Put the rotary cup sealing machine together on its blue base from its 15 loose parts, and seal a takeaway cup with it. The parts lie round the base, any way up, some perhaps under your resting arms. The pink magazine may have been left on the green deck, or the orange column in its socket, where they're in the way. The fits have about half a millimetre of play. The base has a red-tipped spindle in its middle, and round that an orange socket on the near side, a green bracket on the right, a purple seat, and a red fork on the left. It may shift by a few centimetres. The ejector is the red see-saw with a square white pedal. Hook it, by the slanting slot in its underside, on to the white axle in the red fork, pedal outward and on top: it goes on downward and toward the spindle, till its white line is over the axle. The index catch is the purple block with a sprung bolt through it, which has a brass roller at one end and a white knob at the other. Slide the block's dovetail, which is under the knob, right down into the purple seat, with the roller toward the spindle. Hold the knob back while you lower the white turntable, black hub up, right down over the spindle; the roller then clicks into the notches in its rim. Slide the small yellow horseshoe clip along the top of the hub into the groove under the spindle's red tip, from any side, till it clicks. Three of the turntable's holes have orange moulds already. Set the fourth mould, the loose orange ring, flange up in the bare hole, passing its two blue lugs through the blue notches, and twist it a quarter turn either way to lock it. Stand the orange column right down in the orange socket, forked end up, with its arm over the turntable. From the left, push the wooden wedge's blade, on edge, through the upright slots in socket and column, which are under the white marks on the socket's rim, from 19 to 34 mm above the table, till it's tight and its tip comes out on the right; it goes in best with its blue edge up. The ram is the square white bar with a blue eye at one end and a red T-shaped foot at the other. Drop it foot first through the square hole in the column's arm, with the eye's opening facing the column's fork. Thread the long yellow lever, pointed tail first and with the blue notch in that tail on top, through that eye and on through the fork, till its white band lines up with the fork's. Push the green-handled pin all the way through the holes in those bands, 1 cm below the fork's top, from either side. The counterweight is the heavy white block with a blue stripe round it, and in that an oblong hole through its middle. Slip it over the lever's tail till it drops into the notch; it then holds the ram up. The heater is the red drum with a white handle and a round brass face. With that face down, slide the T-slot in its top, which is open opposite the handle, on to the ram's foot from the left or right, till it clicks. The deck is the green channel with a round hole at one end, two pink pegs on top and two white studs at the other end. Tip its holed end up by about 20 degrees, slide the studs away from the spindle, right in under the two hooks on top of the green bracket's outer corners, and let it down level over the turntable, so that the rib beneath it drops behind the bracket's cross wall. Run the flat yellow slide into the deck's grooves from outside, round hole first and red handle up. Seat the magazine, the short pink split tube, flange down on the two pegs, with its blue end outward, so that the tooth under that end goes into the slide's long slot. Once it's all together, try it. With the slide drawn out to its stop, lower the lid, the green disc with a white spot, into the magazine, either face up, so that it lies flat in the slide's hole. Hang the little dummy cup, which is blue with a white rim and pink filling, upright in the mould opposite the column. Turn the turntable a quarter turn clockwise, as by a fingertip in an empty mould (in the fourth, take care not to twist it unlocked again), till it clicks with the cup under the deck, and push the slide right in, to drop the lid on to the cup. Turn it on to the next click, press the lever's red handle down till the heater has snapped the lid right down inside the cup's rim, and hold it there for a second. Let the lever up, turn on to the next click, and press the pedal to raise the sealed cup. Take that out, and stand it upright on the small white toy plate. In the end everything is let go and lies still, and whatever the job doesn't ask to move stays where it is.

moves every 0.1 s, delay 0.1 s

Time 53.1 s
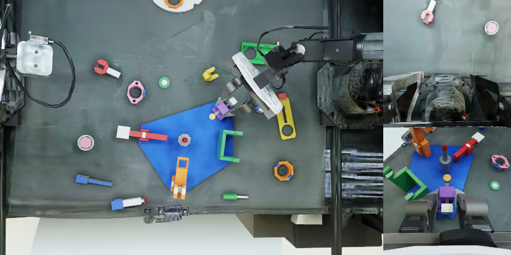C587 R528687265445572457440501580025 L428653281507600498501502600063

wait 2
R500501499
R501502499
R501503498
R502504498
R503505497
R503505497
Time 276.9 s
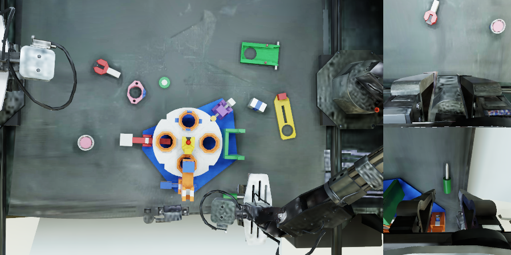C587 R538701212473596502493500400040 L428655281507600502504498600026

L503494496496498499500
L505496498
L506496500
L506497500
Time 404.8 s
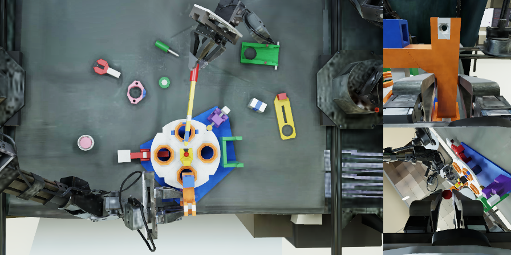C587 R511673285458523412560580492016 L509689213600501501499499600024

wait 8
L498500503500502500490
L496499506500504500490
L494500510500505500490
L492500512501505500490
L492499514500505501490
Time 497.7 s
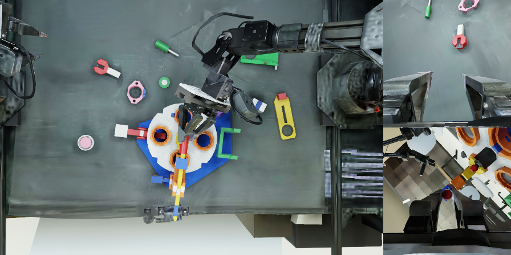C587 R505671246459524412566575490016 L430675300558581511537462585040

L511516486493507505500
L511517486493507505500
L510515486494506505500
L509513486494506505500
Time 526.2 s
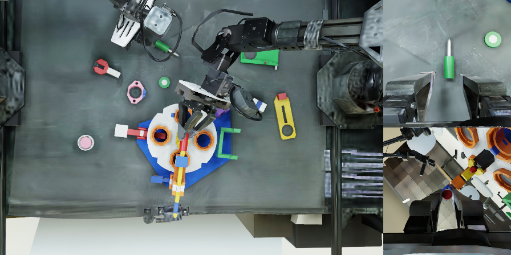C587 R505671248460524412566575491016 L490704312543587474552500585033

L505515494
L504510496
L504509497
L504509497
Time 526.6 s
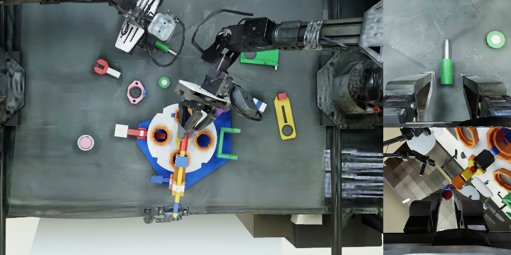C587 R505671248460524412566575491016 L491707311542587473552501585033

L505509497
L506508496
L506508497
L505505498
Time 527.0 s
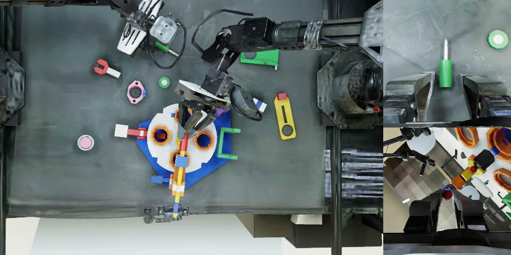C587 R505671248460524412566575491016 L491710310542587473552501585033

L504503499
L503502500
L502502500
L502502499
L502501500
L502502500
L502502499
L502501500
L502501500
L502501500
L502501500
L502501500
L502501500
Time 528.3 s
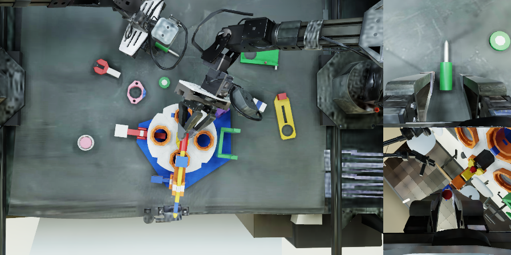C587 R505671248460524412566575491016 L492710310542587473552501585033

hold
hold
hold
hold
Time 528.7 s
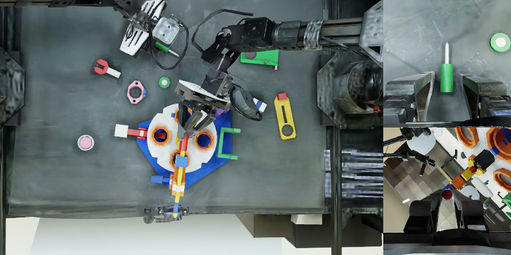C587 R505671248460524412566575491016 L493710310542586473552501585033

L499502499
hold
L498502500
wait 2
L499501500500500501466
L499501499500500501466
L499501500500500501480
L499500500500500501486
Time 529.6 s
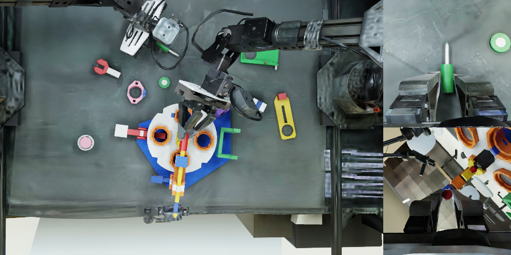C587 R505671248460524412566575491016 L493710310542586472553501585015

L499500500500499500486
L499501500500499500486
hold
L498501499
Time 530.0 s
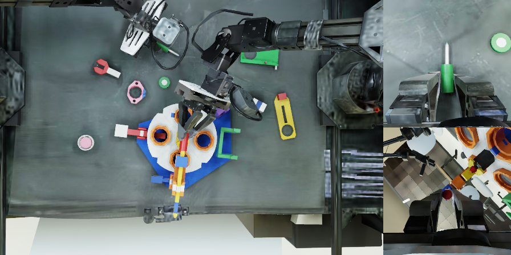C587 R505671248460524412566575491016 L493710310542586473552501585015

L498501499
L498501499
L498501499
L498501500
L498501499
L498501499
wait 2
L498501499
hold
L498501499
R500500501 L498486500
R500500503 L498471501
R500501503 L500470501
R500501503 L500461505501501497490
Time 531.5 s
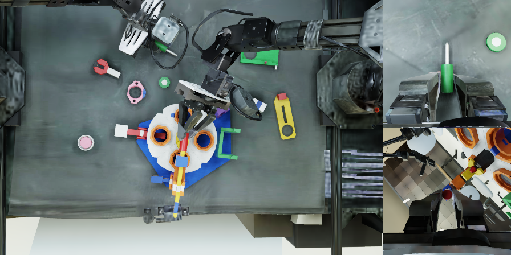C587 R505671248460524412566575490016 L492708309540587472552504585015

R500500502 L498455508501500496490
L498453510501500496490
L497451509501498496490
L496450506500497496490
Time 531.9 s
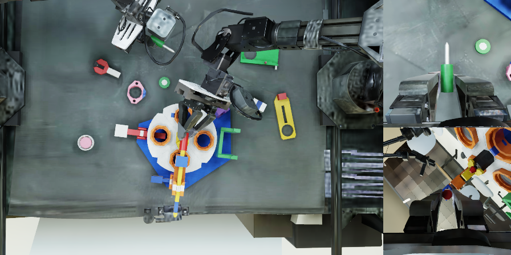C587 R505671248460524412566575490016 L490697310540587471553504585015

L497452505500498495490
L501454497500497494490
L504455490499496493490
L506457485498496493490
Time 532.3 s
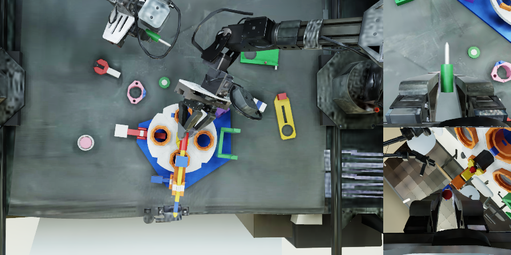C587 R505671248460524412566575490016 L488684309544585471550503586015

L507459478497497493490
L507459473496497492490
L508459472495497491490
L505460471494497492490
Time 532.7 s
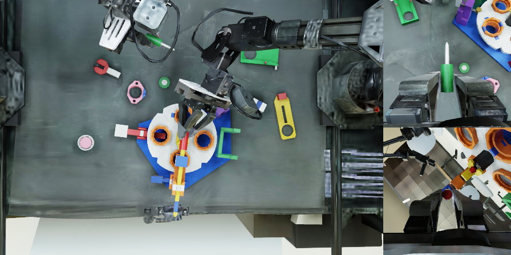C587 R505671248460524412566575491016 L490673302551581470547503588015

L503461471494497493490
L501462470494497493490
L499463469493498493490
L498464470493498493490
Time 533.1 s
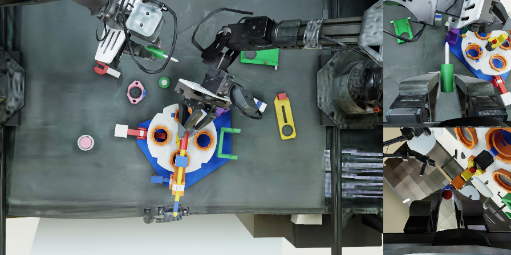C587 R505671248460524412566575491016 L491660291558574466543507590015

L497465471493498493490
L495465470492498494490
L493466468491498494490
L493467470491498494490
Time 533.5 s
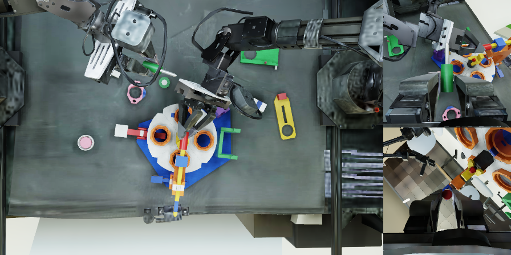C587 R505671248460524412566575491016 L490651282563568462541512590015

L491474467489498497490
L490480464487499500490
L492487472490500500490
L493497472490499504490
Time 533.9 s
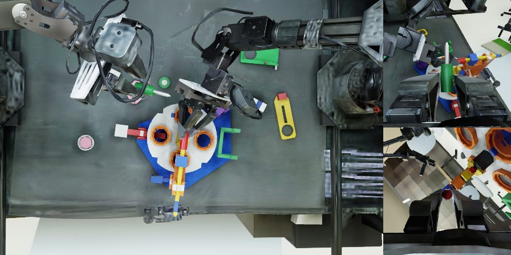C587 R505671248460524412566575491016 L487643271565561455540523589015

L492506469487498508490
L493506473490499506490
L492509472490500507490
L491513470488499510490
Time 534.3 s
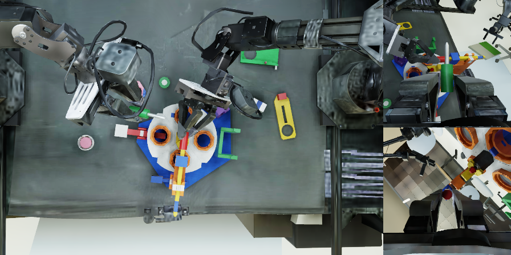C587 R505671248460524412566575491016 L484646261561560449536537586015

L492510475490499509490
L491512472490499510490
L489516470488498512490
L491513475491499510490
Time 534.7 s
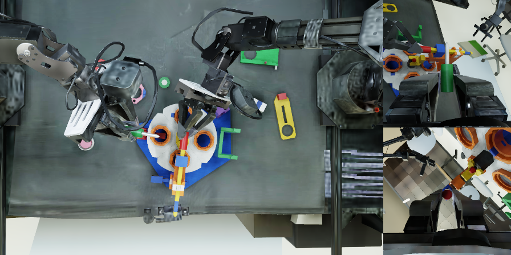C587 R505671248460524412566575491016 L481650252555560442529552581015

L489515474491499511490
L487517471490498513490
L489514476492499510490
L492516475493500509490
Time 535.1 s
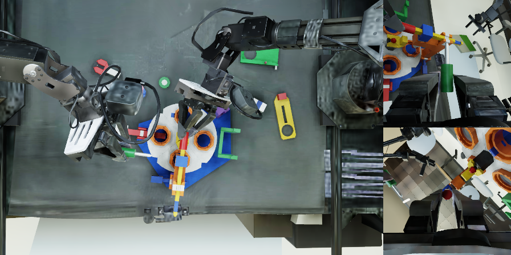C587 R505671248460524412566575491016 L476655242548560436519564575015

L495520474493499510490
L501525473494499508490
L505525475496500504490
L507522482
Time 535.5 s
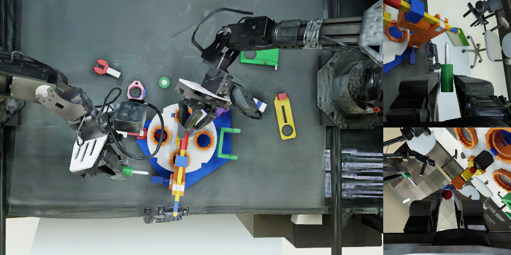C587 R505671248460524412566575491016 L475663232543560432511571569015

L507519487
L506516490
L504513492
L503511493
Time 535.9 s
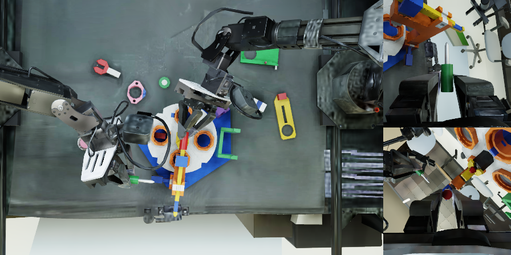C587 R505671248460524412566575491016 L477669229543559432511572569015

L503509494501500500490
L503509495
L502507495
L503507496
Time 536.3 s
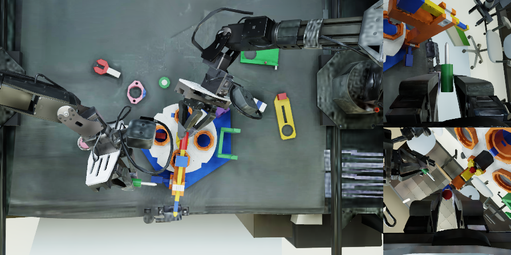C587 R505671248460524412566575491016 L478672227543560432510571569015

L502506496
L501503497
L500502498
hold
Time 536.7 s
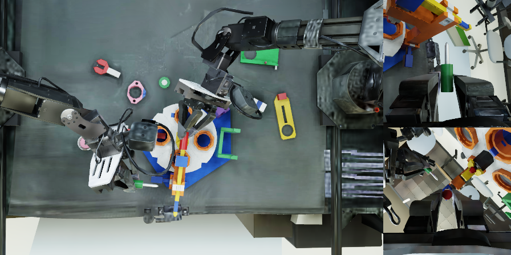C587 R505671248460524412566575491016 L479673226543560432510571569015

hold
hold
hold
hold
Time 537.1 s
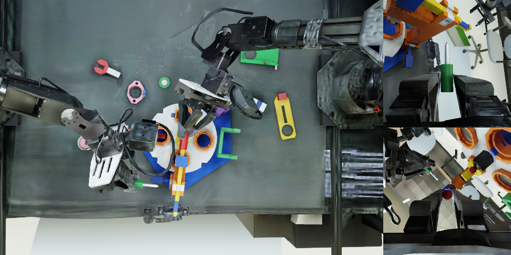C587 R505671248460524412566575491016 L479673226543560432510571569015

hold
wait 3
L502500500
L504499500
L506499500
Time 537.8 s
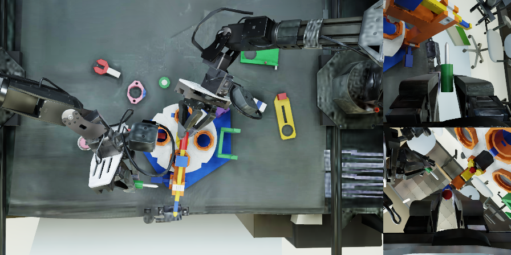C587 R505671248460524412566575491016 L478674226542560432510571570015

L509497501
L510495500
L512494501
L510494502
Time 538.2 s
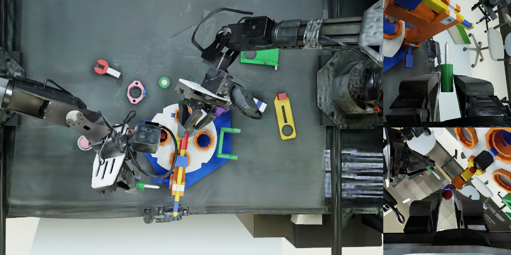C587 R505671248460524412566575491016 L480675225541561432510571570015

L508494503
L507494503
L507494503
L507494503
L506495504
L506495504
L506494503
L506494504
L506494503
L507494504
L506494503
L506494503
L506494503
L506494503
L506494503
L506494503
L506494503
L506494503
L506494503
L506494503
L506494503
L506494503
L506494503
L506494503
L506496504
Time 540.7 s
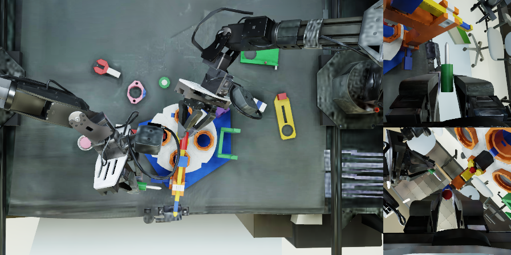C587 R505671248460524412566575491016 L480675225541561432511571570015

L505496504
L505495503
L505495503
L504496503
L504497503
L504497503
L504497503
L504497503
L504496503
L504497502
L503497501
L502498500
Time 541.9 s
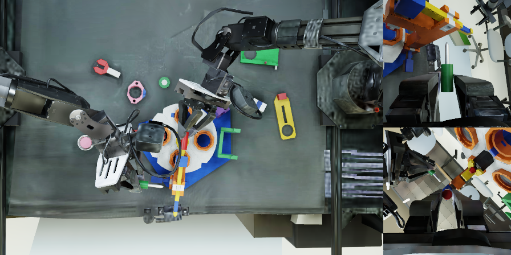C587 R505671248460524412566575491016 L481674226542560432511571570015

L501498501
L502498501
L502498501
L502498501
L502498501
L501498501
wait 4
L502499500
L504498500
L505499501
L505501501
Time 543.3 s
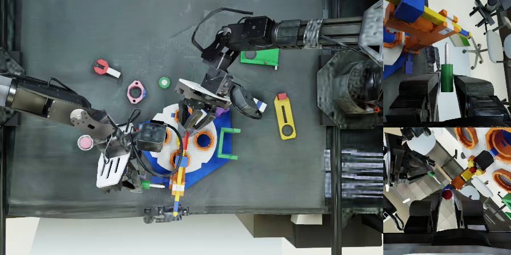C587 R505671248460524412566575491016 L482673226542560432511571569015

L505501501
L505502500
L505501500
L505501500
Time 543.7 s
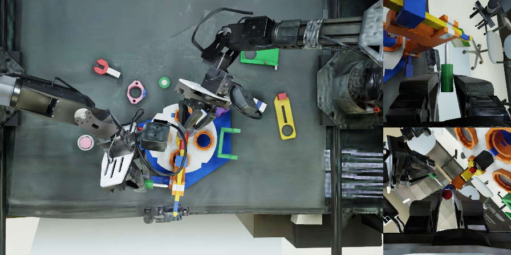C587 R505671248460524412566575491016 L484673226542560432511571569015

L505500500
L505501499
L506502499
L507501499
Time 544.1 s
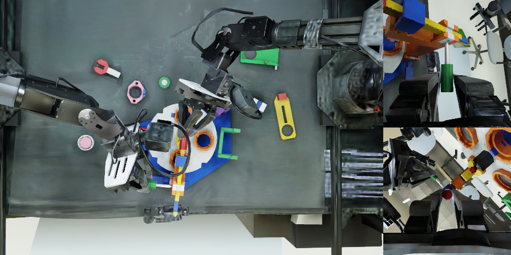C587 R505671248460524412566575491016 L486673226542560432511571569015

L507501499
L504502499
L502501500
hold
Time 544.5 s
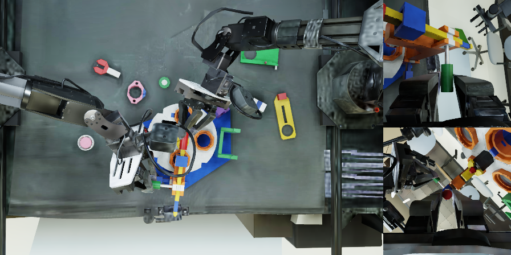C587 R505671248460524412566575491016 L488673226542560432511571569015

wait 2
L504501499
L507500499
L509501498
L509501499
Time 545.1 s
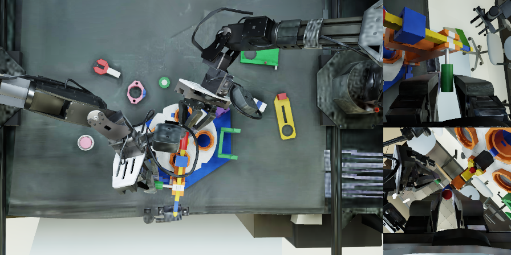C587 R505671248460524412566575491016 L489673226542560432511571569015

L506501499
L505501499
L507500499
L506500499
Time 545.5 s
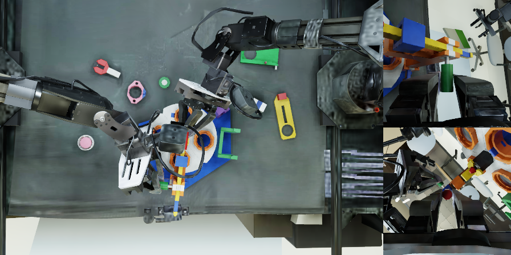C587 R505671248460524412566575491016 L492673225543560432511571569015

L506501499
L506500499
L506500499
L503501499
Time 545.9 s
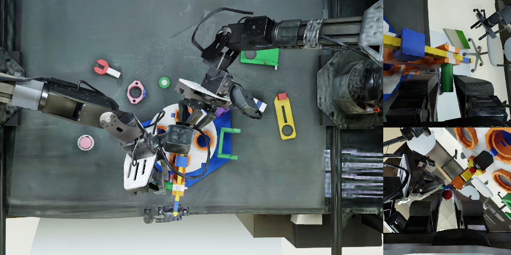C587 R505671248460524412566575491016 L494673225542560432511571569015

L502500500
hold
hold
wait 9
R500500501500501500522 L501501500500499500515
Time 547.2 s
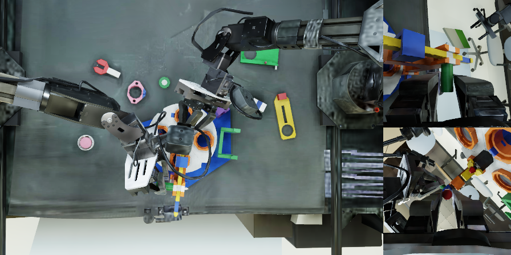C587 R505671248460524412566575491016 L494673225542560432511571569015

R500500500500501500523 L501501500500499500515
R501501500500501500518 L502500500500499500512
R503501498
R504501496
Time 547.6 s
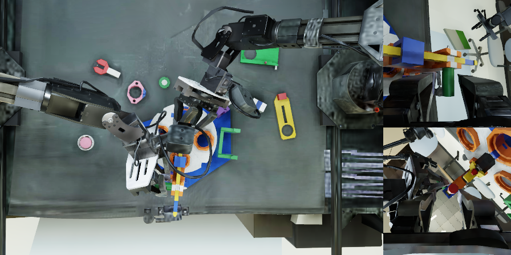C587 R504671249458523413565575489038 L495674225543560432510571569028

R504502496
R504502496
R504502496
R505502496
R505502496
R504501496
R504501496
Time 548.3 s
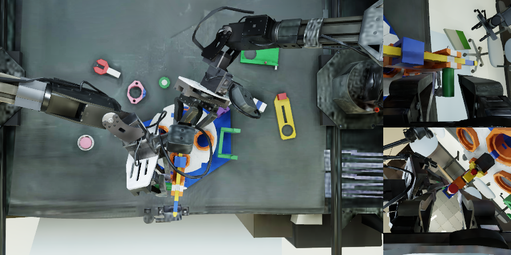C587 R504671249458524413565575489038 L495674225543560432510571569028

R504501497
R503500497
R503500497
R503500497
R504501497
R503500497
R503500497
R503500497
R503500497
R503500497
R509497510503497505500 L493491510
R515494523505495509500 L486482519500501500500
R511494524504497507500 L488485518
R511497521505497507500 L483488520502502501500
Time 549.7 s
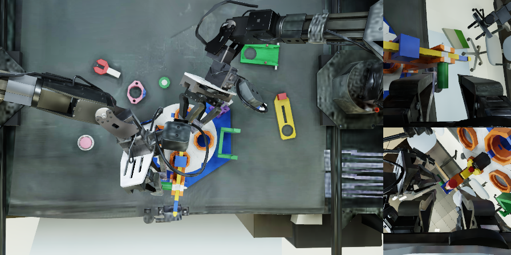C587 R508669255459524412560580494038 L492668228542559432511571569028

R514499516507496509500 L474489520504504502500
R513499511506496508500 L476490517504504502500
R511500510507497508500 L474493517506505503500
R511503506509495508500 L468496518509506504500
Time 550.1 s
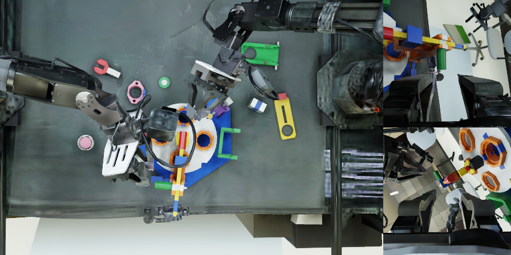C587 R511669258461527412552586503038 L485663233539562432514569571028

R511504504509495508500 L466496518509507504500
R512505504510495508500 L465497521510506504500
R512505504510495509500 L464500523511506506500
R511505504510496509500 L465501523512505506500
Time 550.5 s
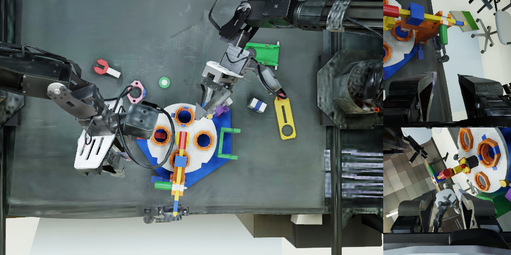C587 R516670259463532413541590516038 L474660238531571436519561577028

R512506504510495508505 L466502525513504506500
R512506505510495508505 L466504527513503507500
R512506505510495508500 L467505528513502507500
R511507505510495508500 L468505530513500507500
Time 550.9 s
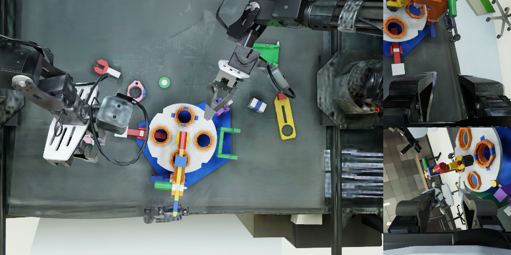C587 R520671260465540415527591532042 L460657247523582448521548585028

R511507505510494509500 L468505531514499507500
R511507505510494508500 L469505530514499507500
R512507505510494508500 L470506531514498507500
R512507505510493508500 L470506533514496507500
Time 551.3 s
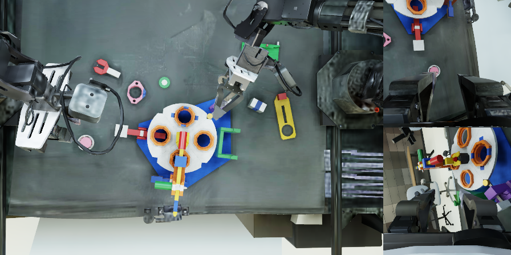C587 R525672261467546417513589544042 L449656257518591462519535592028

R512507506510494508500 L472506532514496507500
R512508506510494507505 L472506532514495508500
R512508506510493508505 L472505533514494508500
R511508505510493507500 L473505532513494507500
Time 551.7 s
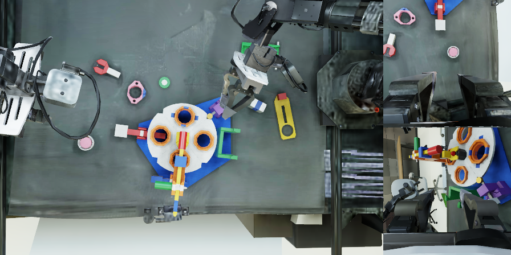C587 R528674262469551420500584554045 L441655266516596476514522597028

R512508506510493507500 L473504532513493507500
R513508506510492508500 L472504533514492507500
R512508506509493507500 L475504530513492507500
R513509507511491508500 L485505519508494506500
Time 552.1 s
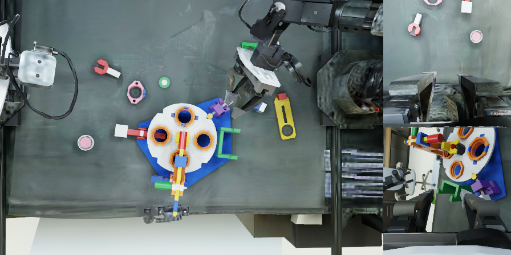C587 R533675263470557424485576563046 L431653276513599492506507600028

R515510508513490510500 L494507510504496505500
R516511509514488510505 L499508505502498504500
R517511509514488510505 L500508503501498504500
R518511509514487510505 L501508502501499504500
